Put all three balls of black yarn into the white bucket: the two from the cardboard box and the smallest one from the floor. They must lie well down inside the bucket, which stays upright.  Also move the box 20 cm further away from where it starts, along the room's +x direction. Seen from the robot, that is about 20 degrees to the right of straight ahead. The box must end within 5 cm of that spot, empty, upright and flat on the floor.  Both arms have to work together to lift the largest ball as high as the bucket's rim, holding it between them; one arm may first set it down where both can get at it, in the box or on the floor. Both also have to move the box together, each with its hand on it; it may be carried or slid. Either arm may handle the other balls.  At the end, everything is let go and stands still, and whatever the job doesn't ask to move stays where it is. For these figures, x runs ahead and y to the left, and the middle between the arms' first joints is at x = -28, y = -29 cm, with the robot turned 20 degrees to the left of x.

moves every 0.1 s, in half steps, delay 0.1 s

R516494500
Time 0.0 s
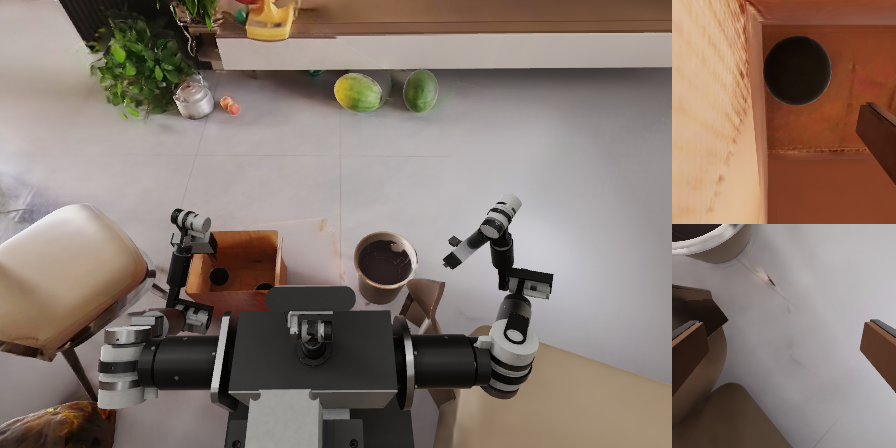C556 R600774401498597524577486562075e644773380 L370827425501600499600499503074e363804361

R532488498502498502500
R562478496504496503500
R588468495505498505500e602468445
R612460492505498505500e621460420
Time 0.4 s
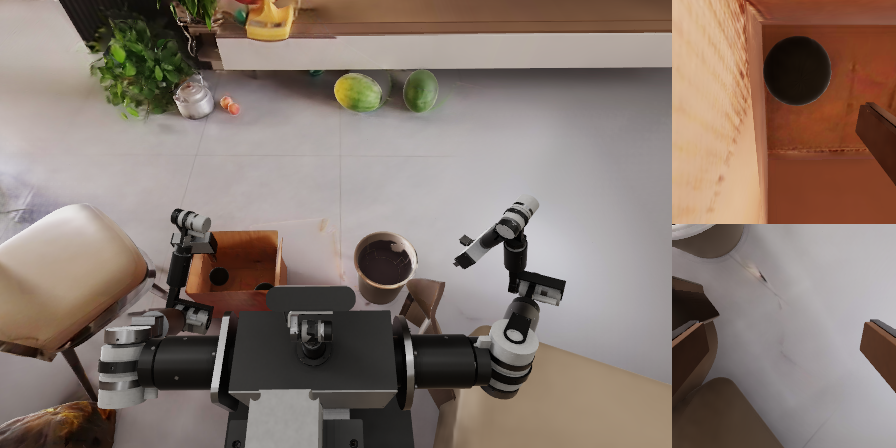C556 R610771400496597526576487564075e652771375 L370827425501600499600499503074e363804361

R630454490505496505500
R616458492505496505500
R602464493505498505500
R572476495
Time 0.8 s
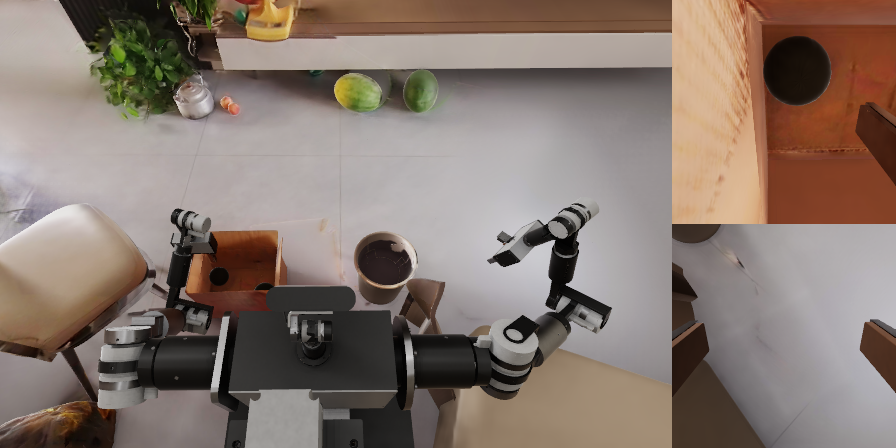C556 R634761399490595529574487566075e673764359 L370827425501600499600499503074e363804361

R544486495502500502500
R520492498e517492478
R506498499
hold
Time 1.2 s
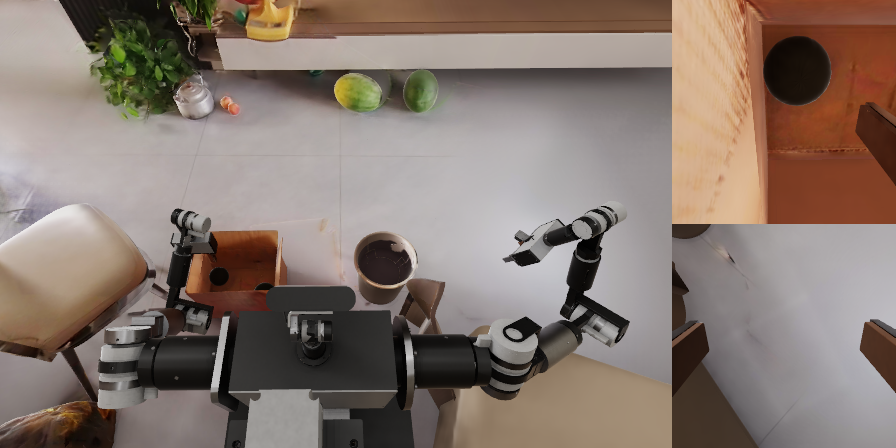C556 R643758398489595531574487566075e680762351 L370827425501600499600499503074e363804361

hold
hold
R502502498e501500496
R507504495500504502500e506502485
R517508492498508502500e513504472
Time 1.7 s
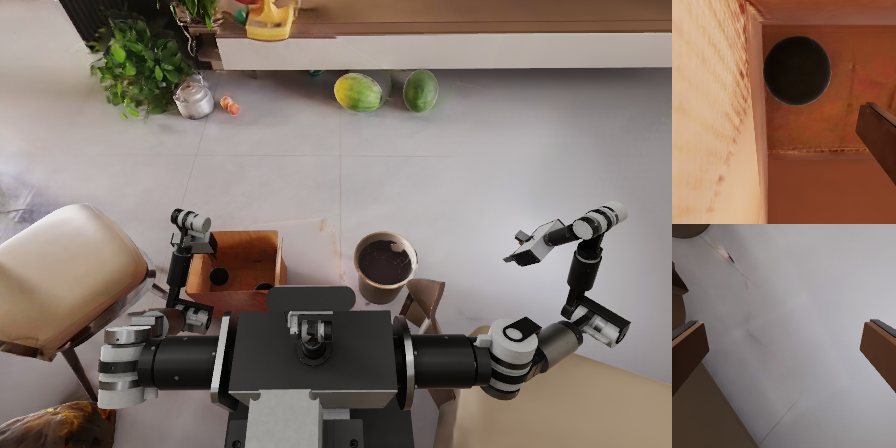C556 R643759398489594531574488566075e681762349 L370827425501600499600499503074e363804361

R525512487499510504500e519504457
R532514482500512504500e523504443
R541514477499516504500e528500432
R547512472499518504500e531492422
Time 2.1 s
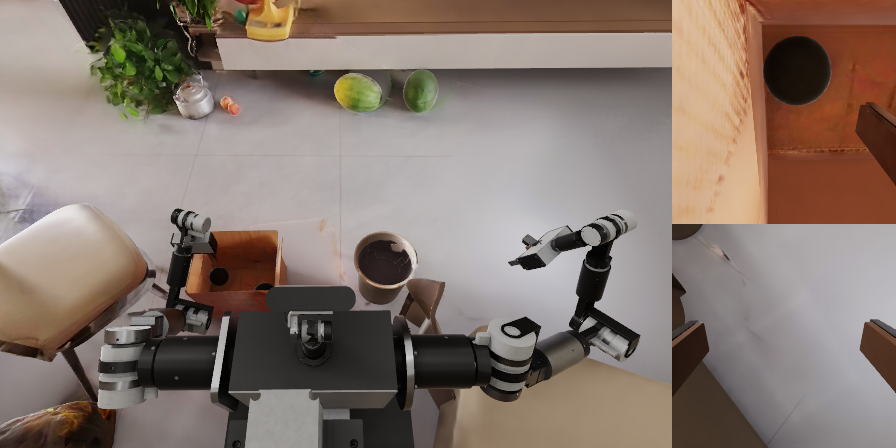C556 R649761395488594532580490559075e685762339 L370827425501600499600499503074e363804361

R553508469500520502500e533484411
R558502467500522498500e535470405
R560492466500522496500e532456403
R563482468501520494500e530442404
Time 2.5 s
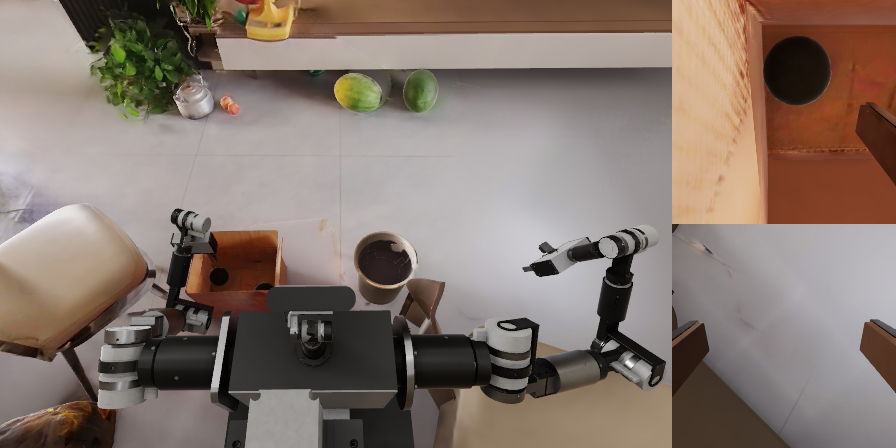C556 R660761389492594534588490546075e692757320 L370827425501600499600499503074e363804361

R559472474503518492500e527428408
R554462479502518488500e524410416
R545452488504514485500e519394429
R534442502504508481500e511380444
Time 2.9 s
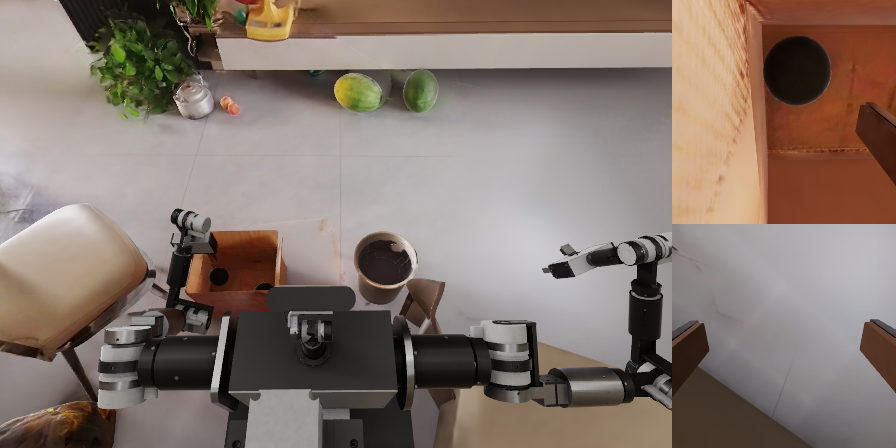C556 R674752385506592539593481532075e697736301 L370827425501600499600499503074e363804361

R516446516500504482500e506366467
R498436532504500481500e498360486
R480434549503494479500e489362511
R456446564502488482500e483364538
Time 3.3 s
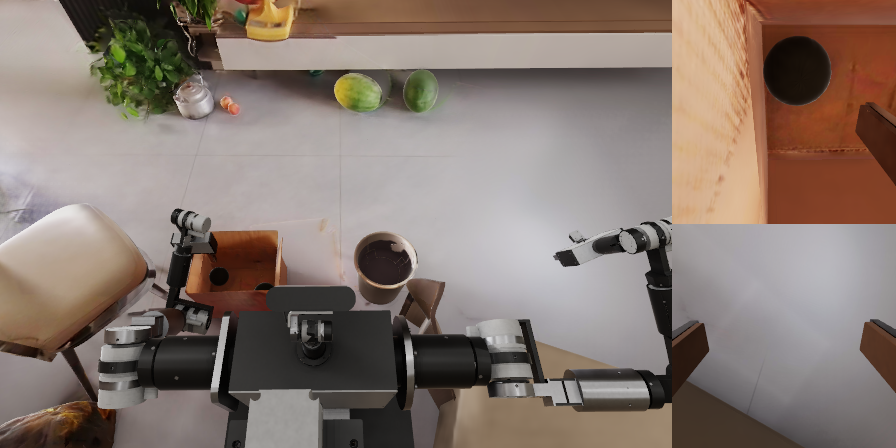C556 R674740391517589541590468531075e698712297 L370827425501600499600499503074e363804361

R429460577500482484500e473370562
R408474586498478486500e466384583
R384494591497472490500e460400602
R364514587495470495500e454418613
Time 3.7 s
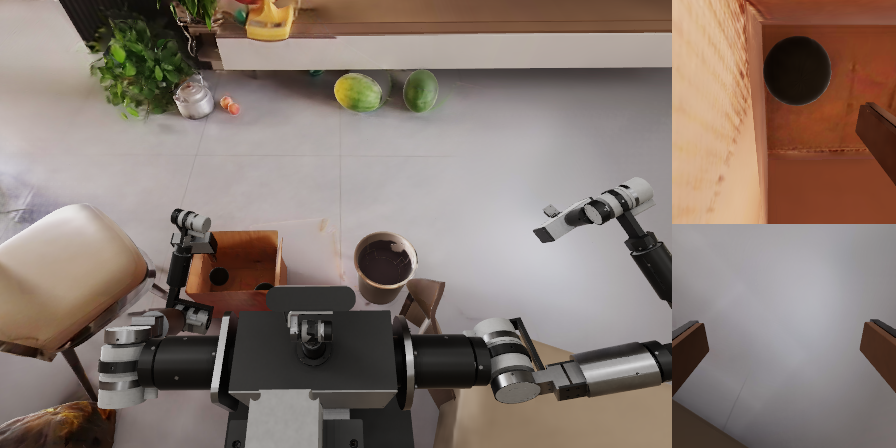C556 R657731409520587545580459544075e692686311 L370827425501600499600499503074e363804361

R349532579494470501500e449438623
R335548567493468505500e445460626
R327562552489466507500e442476630
R325570536487468510500e439496626
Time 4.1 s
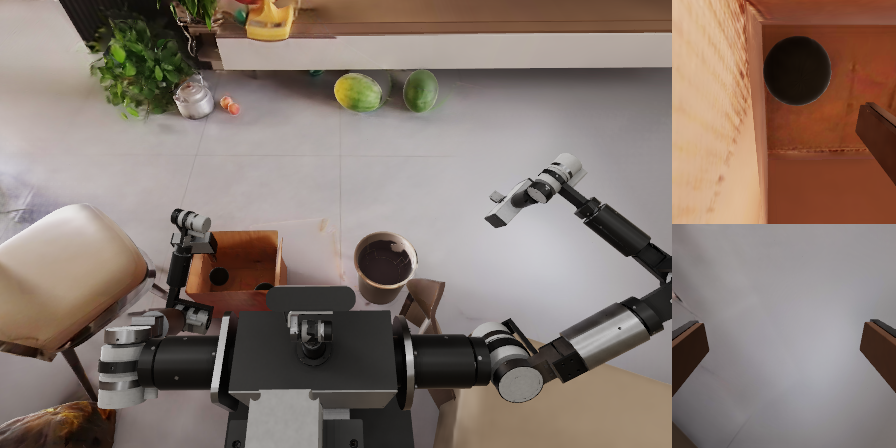C556 R617741427505590544566464566075e679674340 L370827425501600499600499503074e363804361

R327574519488470514500e438510621
R333574503486472516500e443524608
R343568489486476516500e444532598
R358562479486478518500e448536585
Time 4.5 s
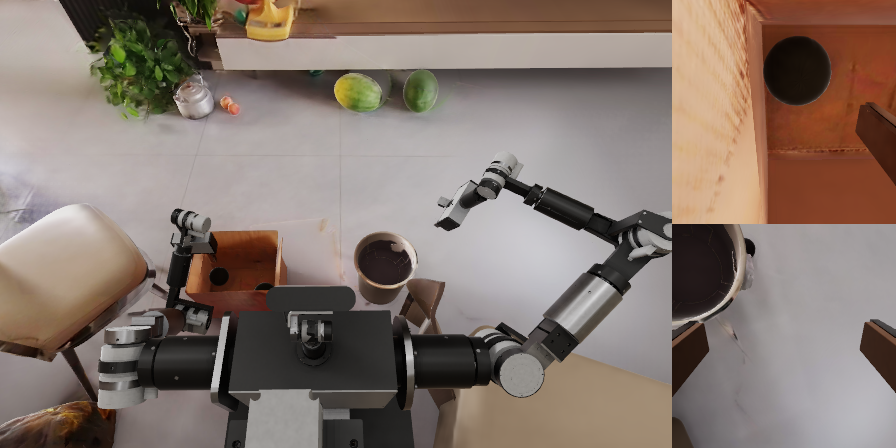C556 R585754429488592536555476580075e668676361 L370827425501600499600499503074e363804361

R376552475488482516500e454536570
R398542474490486513500e461534557
R418534474489488511500e469532544
R443524479493492509500e478524531
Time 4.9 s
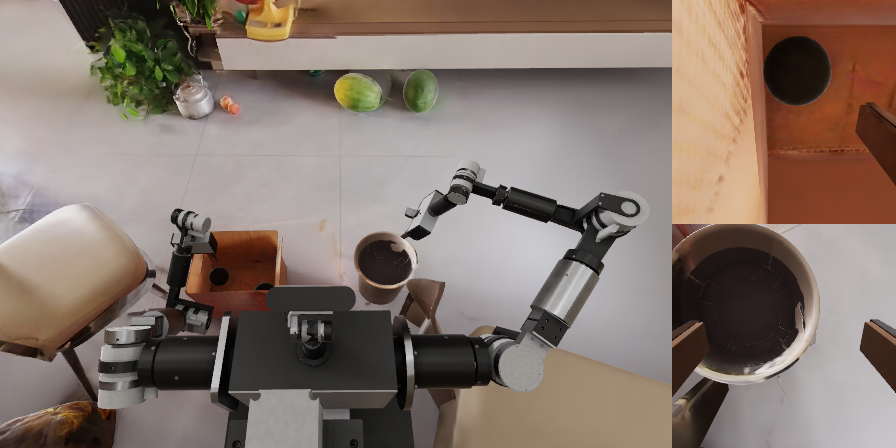C556 R557765423472593524545491589075e658684376 L370827425501600499600499503074e363804361

R468512488497496504500e488512516
R489504495e495504507
hold
hold
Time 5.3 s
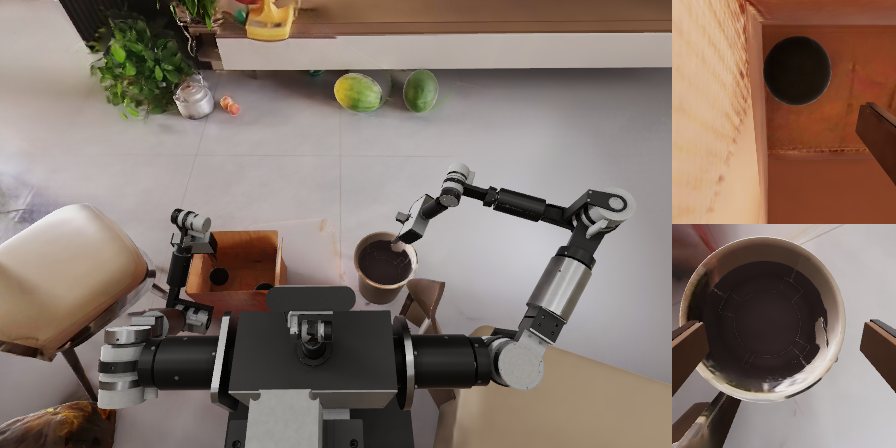C556 R553766421469593522544493590075e655686380 L370827425501600499600499503074e363804361

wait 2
R500510514496510500500
R499520528494520499500
R499540555489538493500
R499556577485556492500
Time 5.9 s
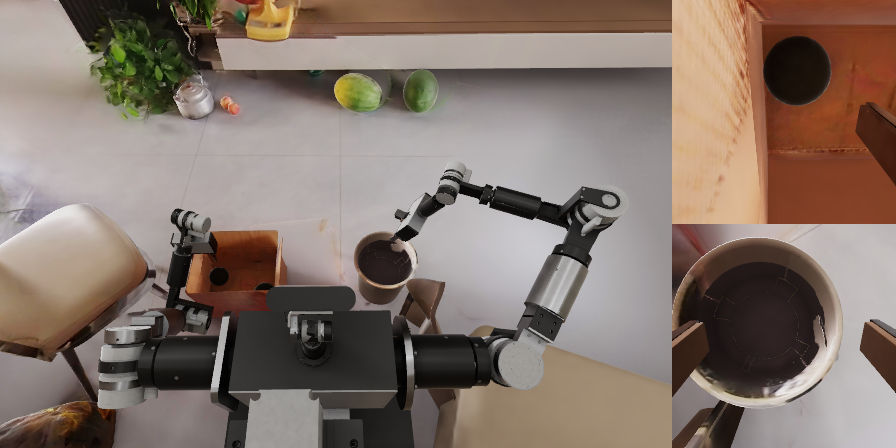C556 R553770427473594522555496583075e651687383 L370827425501600499600499503074e363804361

R495570591481568490500
R494580601476578489500
R488584598476580489500
R486588596476582489500
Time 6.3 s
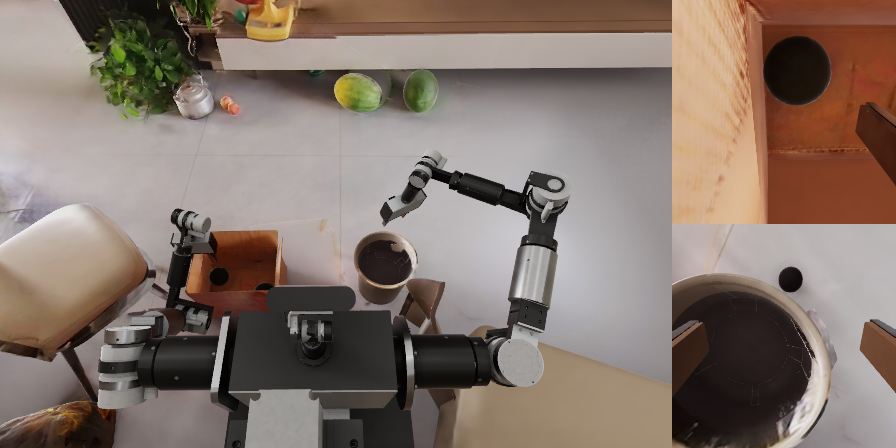C556 R553787451495599515594500534075e628695397 L370827425501600499600499503074e363804361

R487598576479572493500
R487602558482558498500
R494616529486538504500
R495628509493522507500
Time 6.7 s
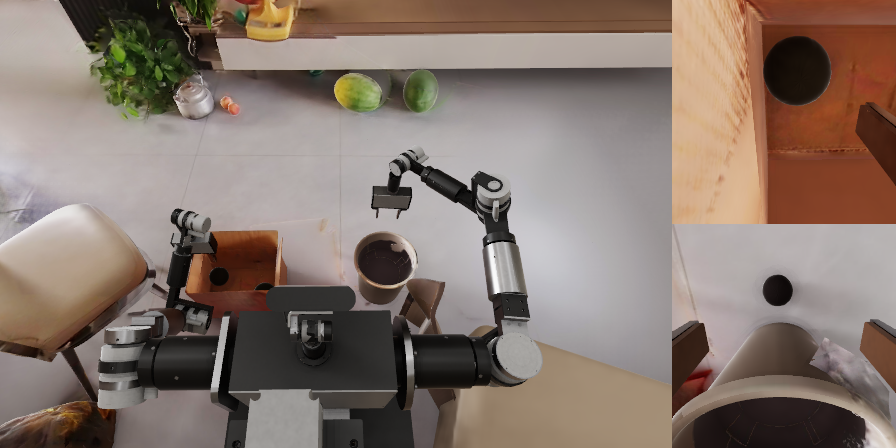C556 R551807463501600503600499492075e609710404 L370827425501600499600499503074e363804361

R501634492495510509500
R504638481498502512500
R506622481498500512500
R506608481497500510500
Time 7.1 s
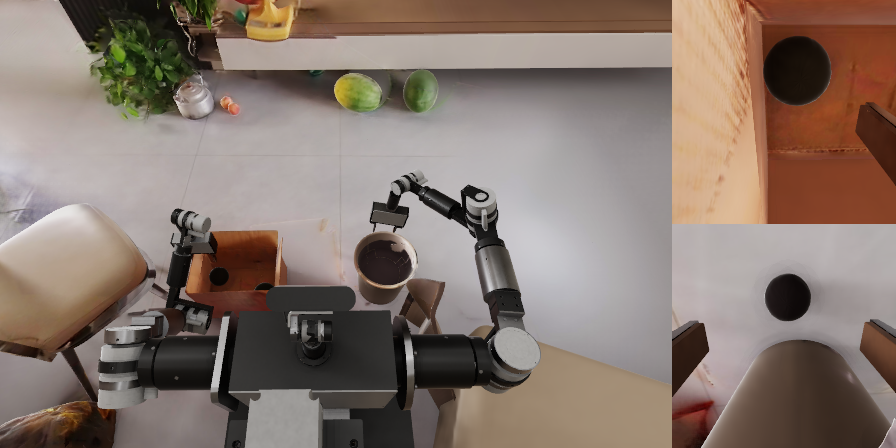C556 R551838462492600500599508485075e609730404 L370827425501600499600499503074e363804361

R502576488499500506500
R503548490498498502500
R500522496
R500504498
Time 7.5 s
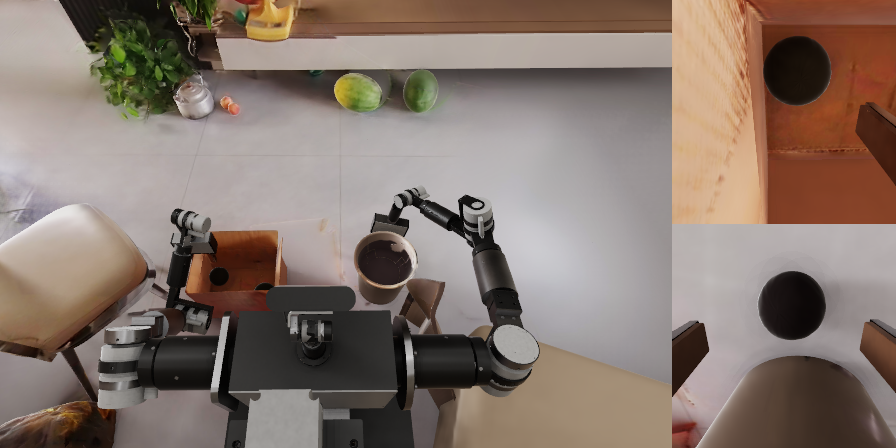C556 R552850460489599499598511485075e610739403 L370827425501600499600499503074e363804361

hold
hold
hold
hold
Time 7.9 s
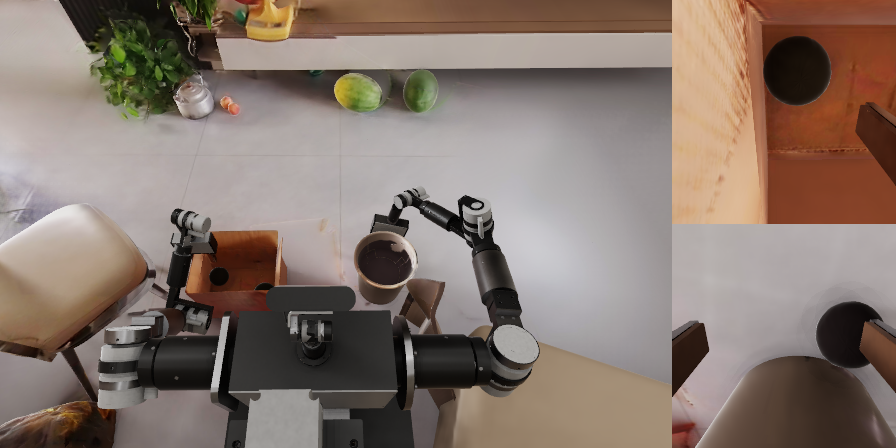C556 R551850460488599499598511485075e610739403 L370827425501600499600499503074e363804361

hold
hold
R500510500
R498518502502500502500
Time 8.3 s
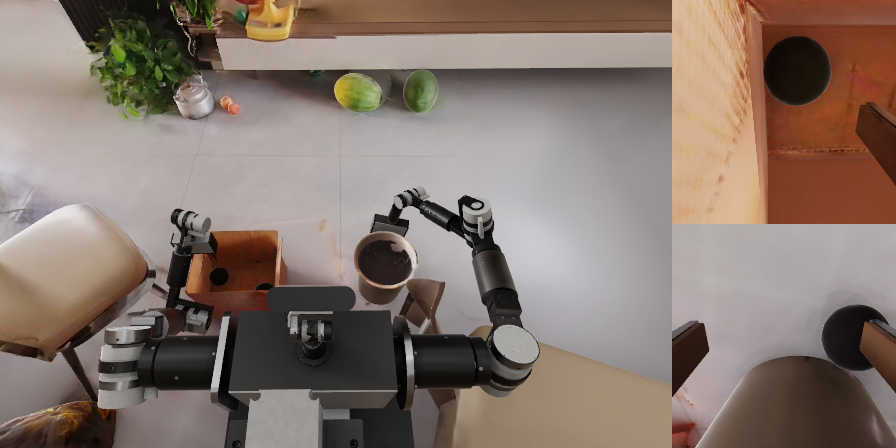C556 R552850460489599499598511485075e610740403 L370827425501600499600499503074e363804361

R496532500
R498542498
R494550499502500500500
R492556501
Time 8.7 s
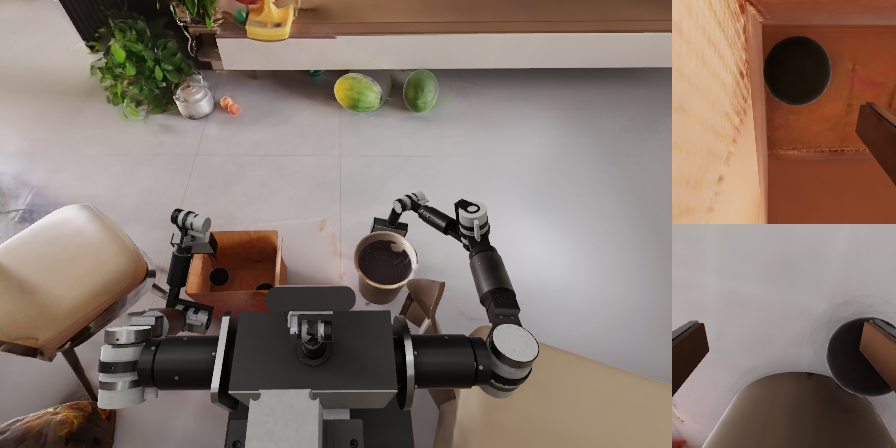C556 R551859460488599501598512485075e607745402 L370827425501600499600499503074e363804361

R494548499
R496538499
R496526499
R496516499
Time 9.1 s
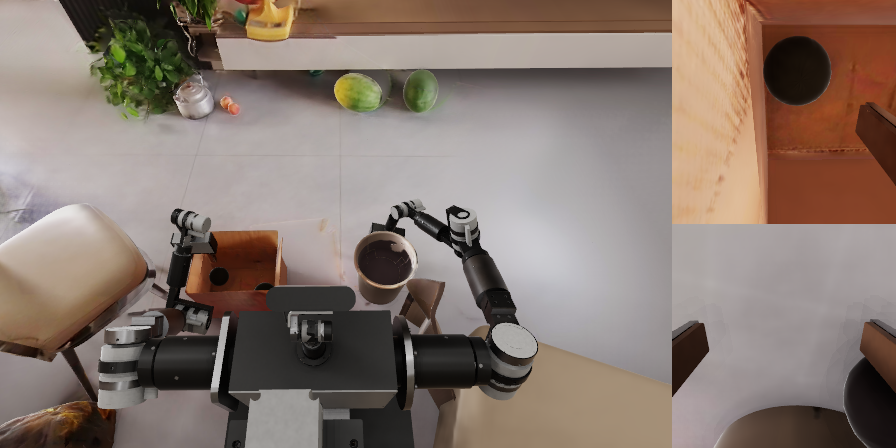C556 R550867460488599501598512485075e603751401 L370827425501600499600499503074e363804361

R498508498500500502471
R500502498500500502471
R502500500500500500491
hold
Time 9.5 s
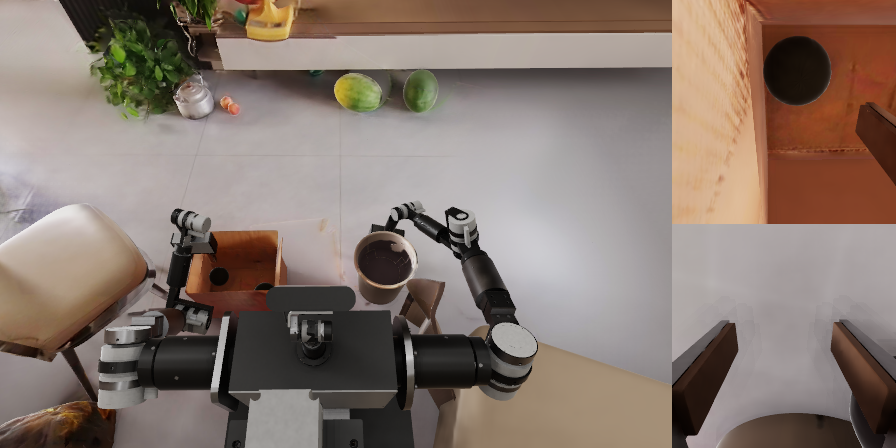C556 R550868460487599501598513485046e603752400 L370827425501600499600499503074e363804361

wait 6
R502490500
R502478500
R510460499498504500500
R518446498496506502500
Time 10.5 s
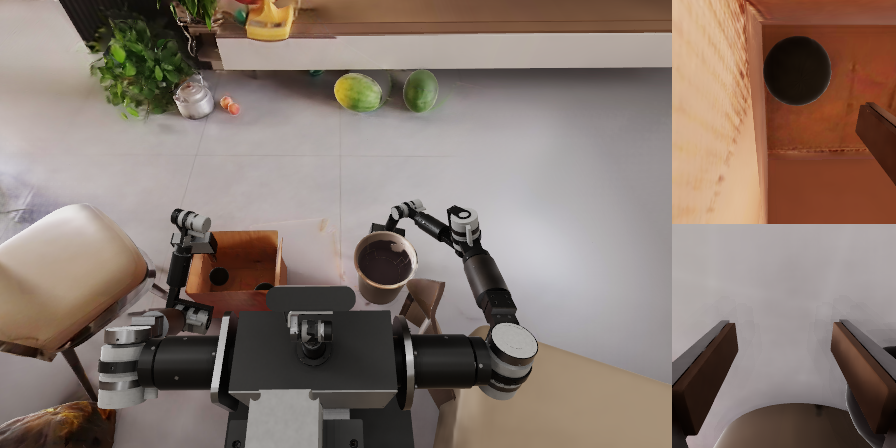C556 R550865460487599501598513485046e605750401 L370827425501600499600499503074e363804361

R537442491489512505528
R553442485483520508528
R560458482481524510508
R563474474477528511500
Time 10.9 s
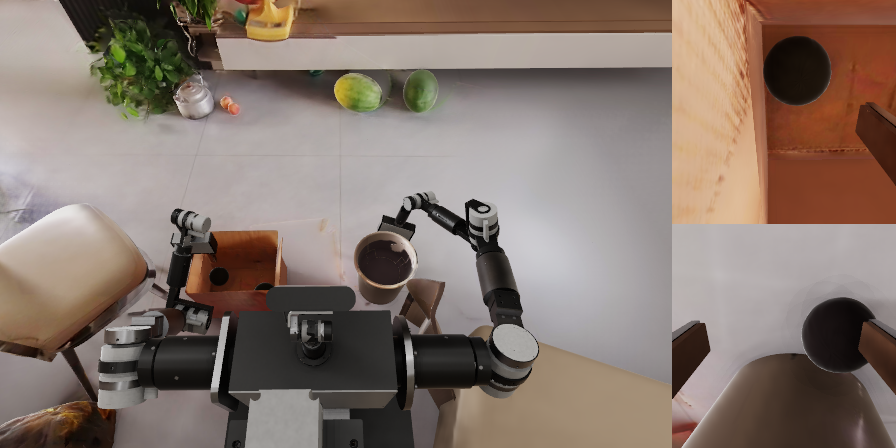C556 R559853457482598493595516473073e616744401 L370827425501600499600499503074e363804361

R550488478481522508500
R534498482487514506500
R517502490494508503500
R504502500
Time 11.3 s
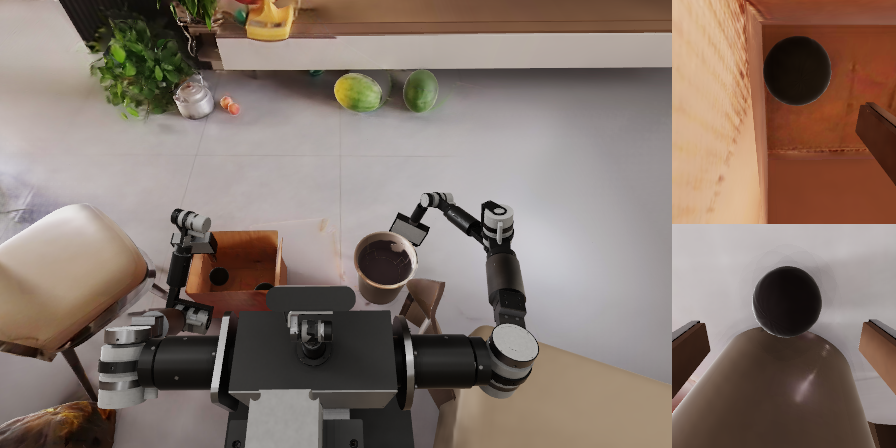C556 R568850452475595484589516458073e625744399 L370827425501600499600499503074e363804361

hold
hold
R498508498
R496516497
R491528493
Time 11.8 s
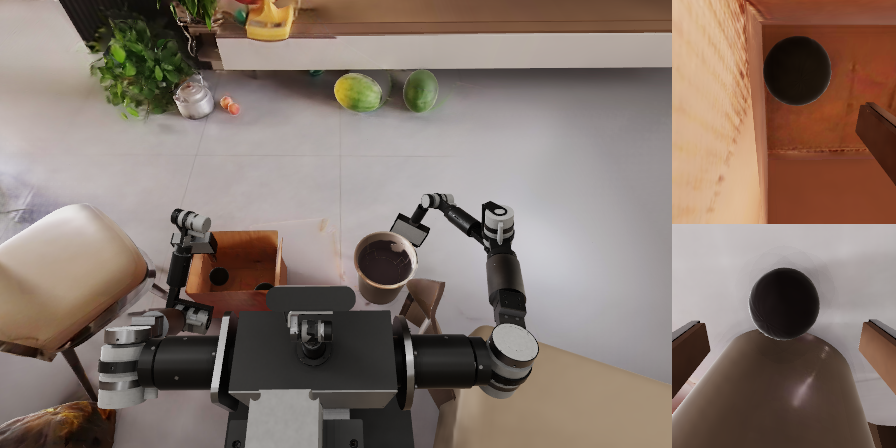C556 R568852452474595484589516457073e625746399 L370827425501600499600499503074e363804361

R489540491
R487548490
R484554488
R487544490
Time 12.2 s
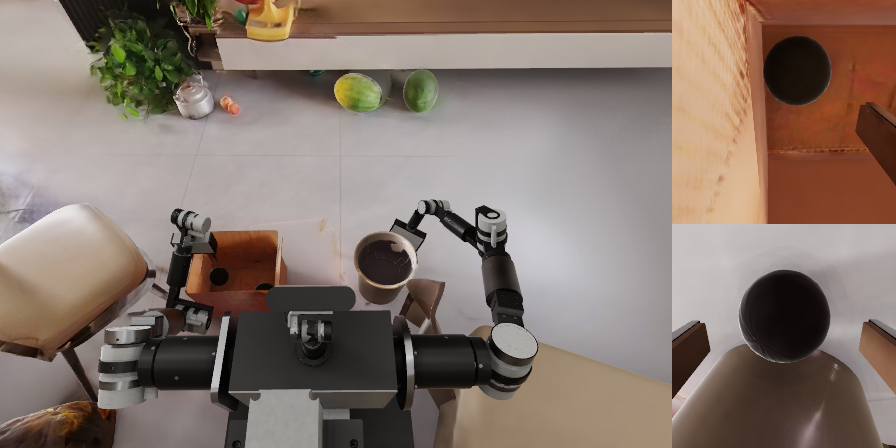C556 R565861450474595484589516457073e622750398 L370827425501600499600499503074e363804361

R491536491
R493524495
R495516495
R498508498498498500472
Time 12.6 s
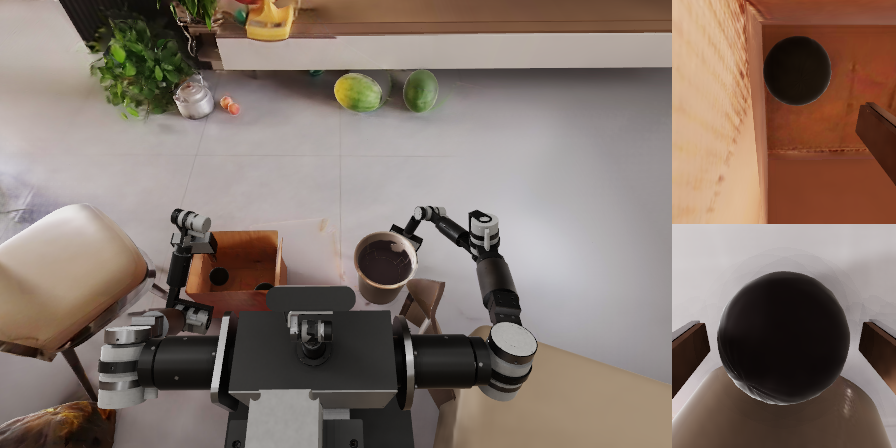C556 R563868449474595484589516457073e618755398 L370827425501600499600499503074e363804361

R500502500498498500472
R498500500500500500492
hold
hold
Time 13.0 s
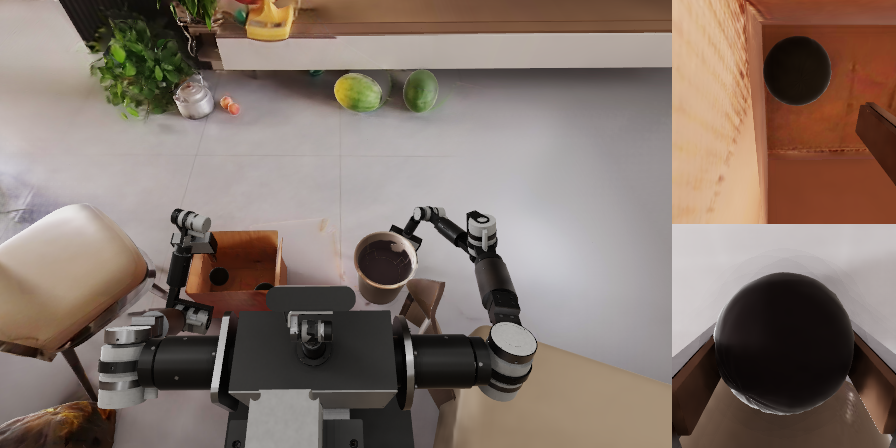C556 R563868449475595483589516457049e618754398 L370827425501600499600499503074e363804361

hold
R500500500500500500507
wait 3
R504484501
R509468505
R516436512502500500500
R520410516
R527386525505502495500
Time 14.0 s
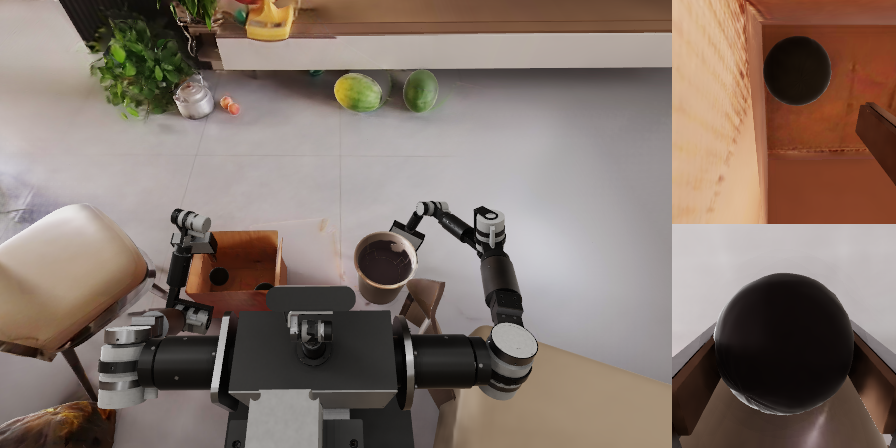C556 R566855450475595483589516457049e624746399 L370827425501600499600499503074e363804361

R530374531509502491500
R532370534512500486500
R533370540514500482500
R531370540514498482500
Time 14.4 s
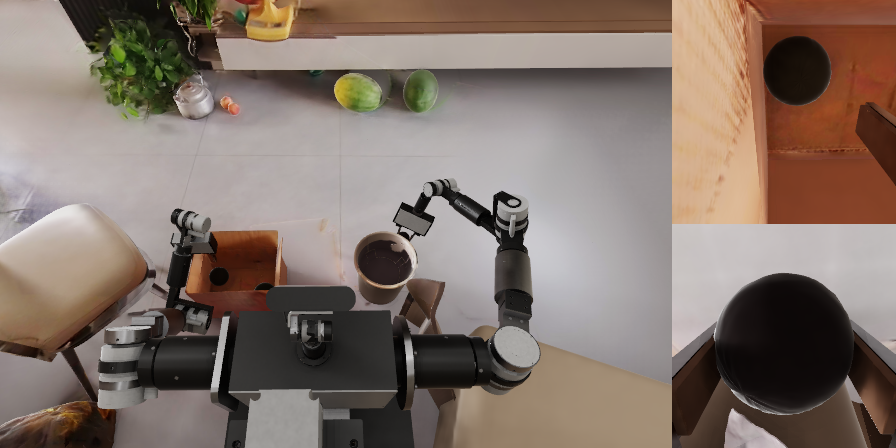C556 R573828457485598491590510458049e630726400 L370827425501600499600499503074e363804361

R529372539516498482500
R519390524514486482500
R509410507510472485500
R491440479504450485500
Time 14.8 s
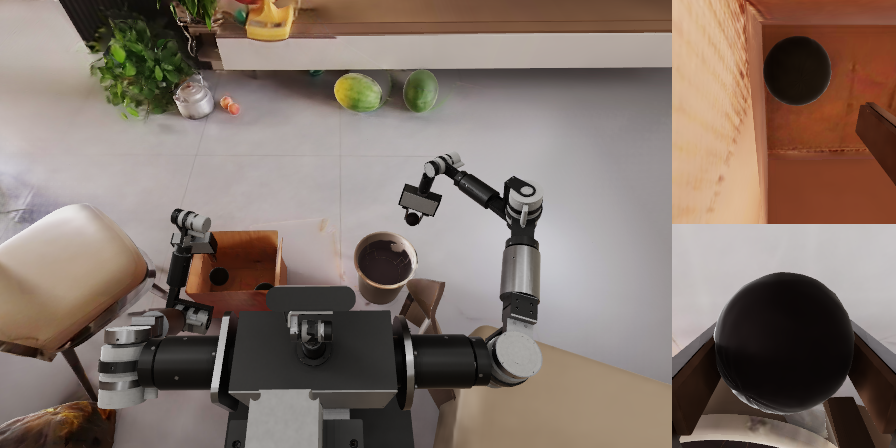C556 R577806462497600499594503466049e630710400 L370827425501600499600499503074e363804361

R476466457500432486500
R467482442496420486500
R461492432494412485500
R457494431494412485500
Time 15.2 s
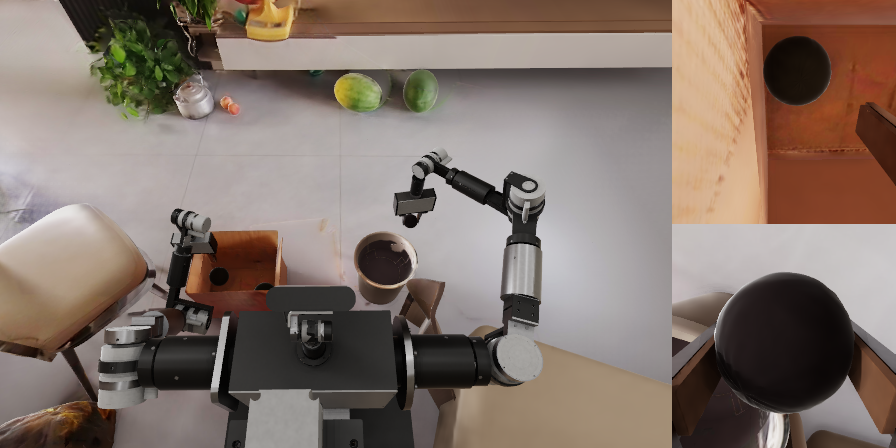C556 R571799450510600500595491529049e626702399 L370827425501600499600499503074e363804361

R457494433494414487500
R457494433494414487500
R455496433494412487500
R454496435494412487500
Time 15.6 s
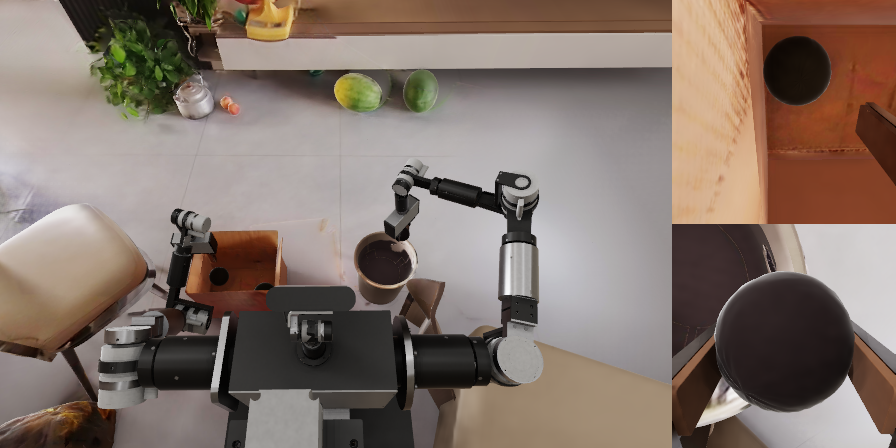C556 R563798436518598505561485578049e621697400 L370827425501600499600499503074e363804361

R454494435494412487500
R459496445497422488500
R464496450497434488500
R475496465497454492500
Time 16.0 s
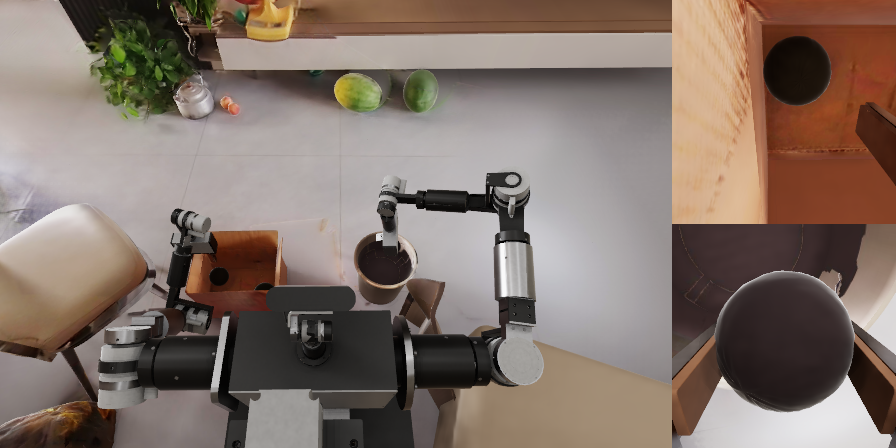C556 R553797423522597514501485599049e614693400 L370827425501600499600499503074e363804361

R483498480498472496500
R493500491498486498500
hold
hold
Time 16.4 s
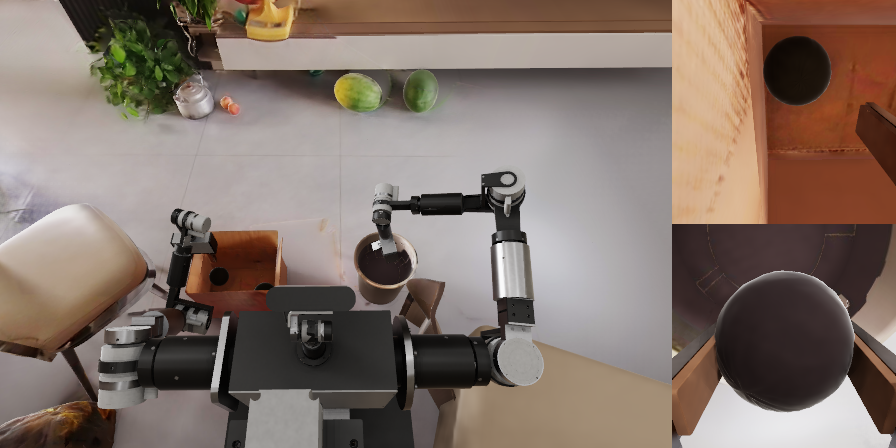C556 R551797419522596516483487598049e611692400 L370827425501600499600499503074e363804361

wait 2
R502514500
R504530501
R508558503
R513582504
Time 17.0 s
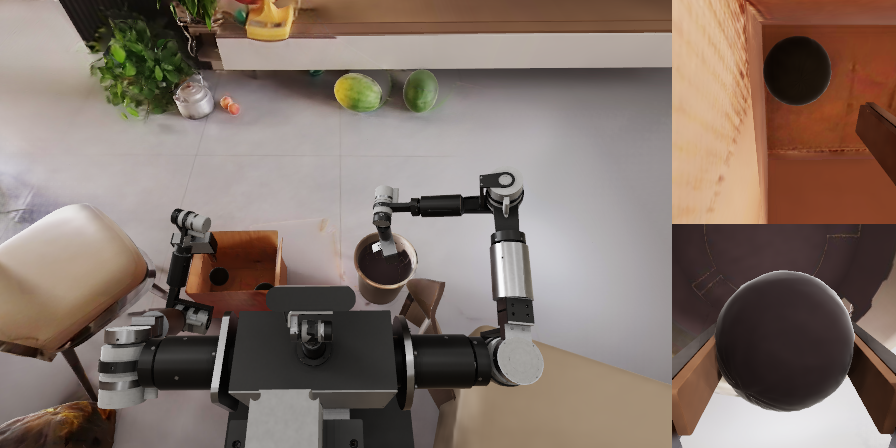C556 R551804420521596517482487597049e611697402 L370827425501600499600499503074e363804361

R517606506
R519622506
R519628504
R517630504
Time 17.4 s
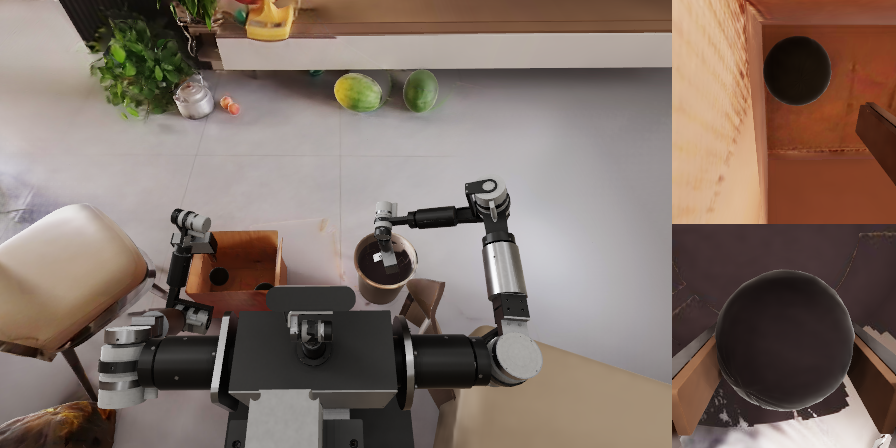C556 R554826422521596517482487597049e610710404 L370827425501600499600499503074e363804361

R515620504
R513612504
R513598504
R513584506
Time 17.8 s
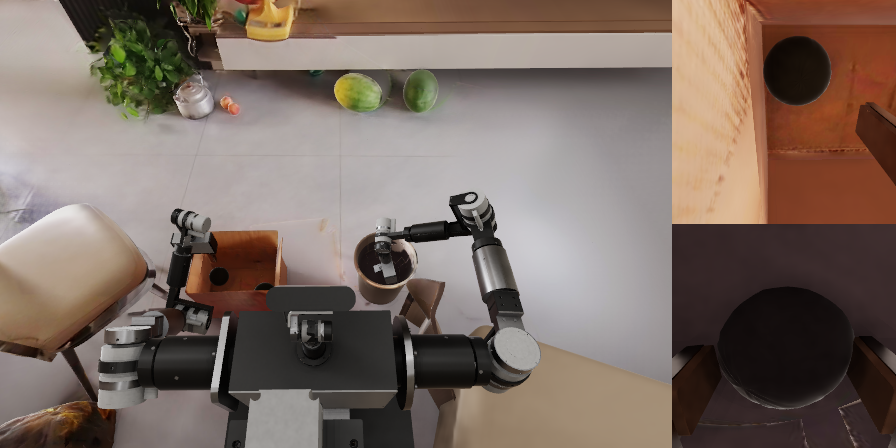C556 R557851424522596517482487598049e608727405 L370827425501600499600499503074e363804361

R513562504
R510546503
R506530503
R506520501
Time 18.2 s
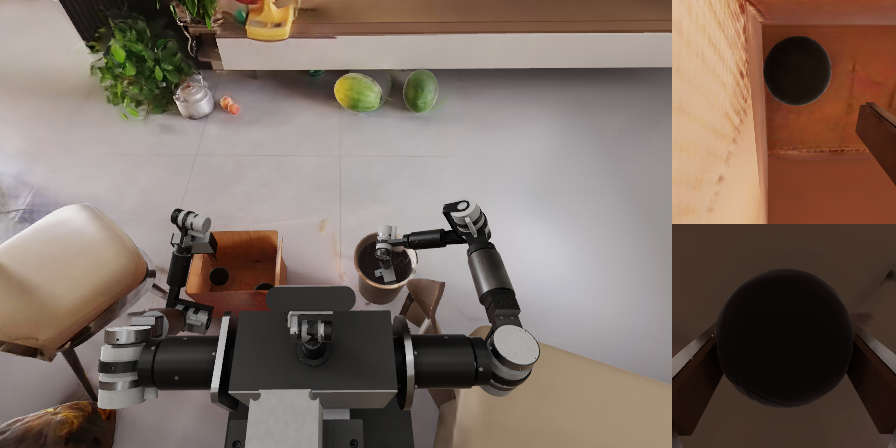C556 R560864425522596516482487598049e607737404 L370827425501600499600499503074e363804361

R504510501500500498518
R500502500500500498518
R498500498500498500505
hold
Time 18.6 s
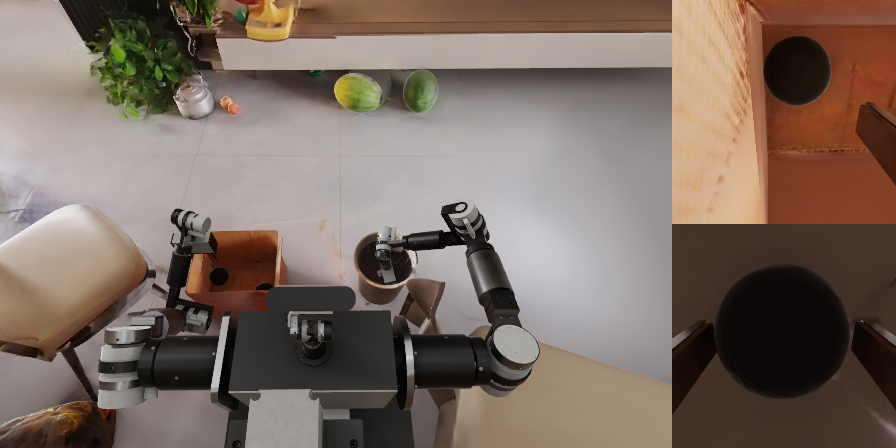C556 R560866425522596516482487598066e606738404 L370827425501600499600499503074e363804361

hold
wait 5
R500490500 L502486498
R498480498 L502472498
R494454497498502502500 L506448497
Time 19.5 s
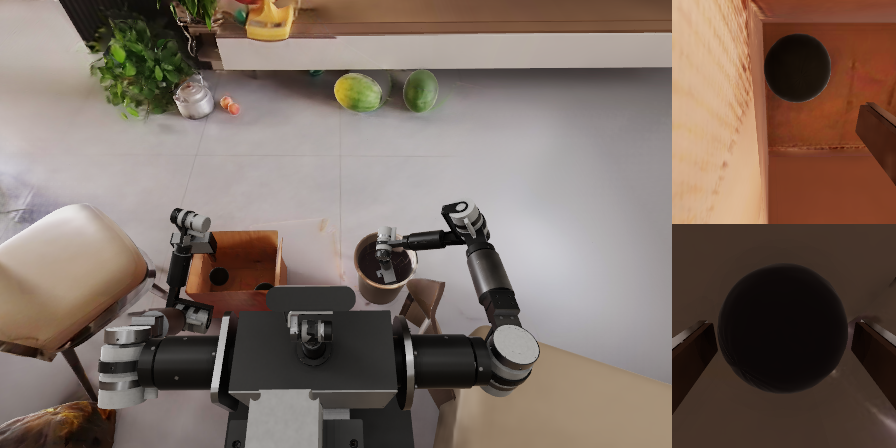C556 R560864425522596517481488597066e607736404 L370825425501600498600499503074e364803362

R489434495 L507428493
R483408494495500505500 L508412487
R477390491491498509500 L510402483500500502500
R475378493491498509500 L501426474497500506475
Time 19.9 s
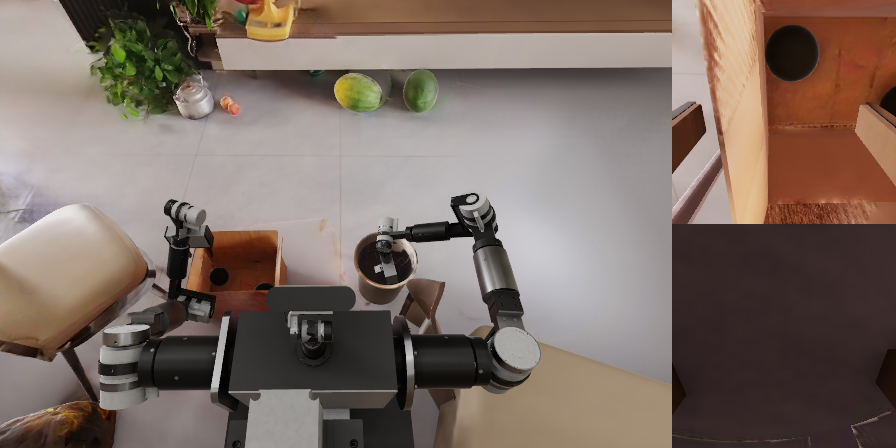C556 R557848423519597512482491598066e610725405 L371809422500600498600500503074e367799369

R475370493491500507500 L489456461495502511475
R475368493495500505500 L483486458496502513493
R477368493 L479508458494502513500
R467380492500494504500 L480516468493500511500
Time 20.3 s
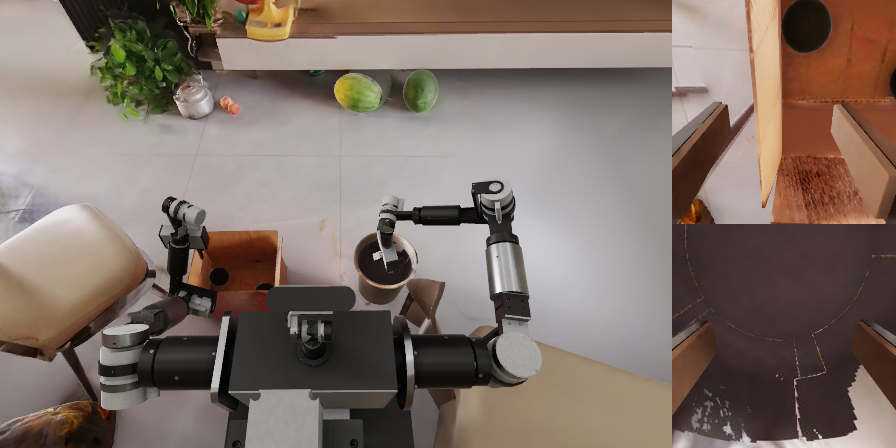C556 R551816420515599507481496598066e614707403 L368801412491599493600509501050e367796372

R457392491501490506500 L481518480495500507500
R434424486501480508484 L489510491
R413450479499468512484
R392476473500458516500
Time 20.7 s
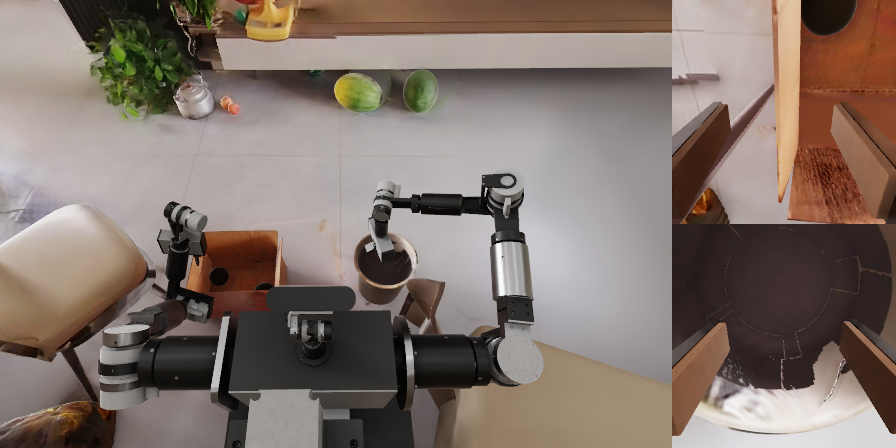C556 R540800417509599508469495595052e611698402 L366804410488599491599513501050e365798369

R375496471500450518500
R371504468500446518500 Le512502499
R371506468500448520500 Le514504498
R369506468498448520500
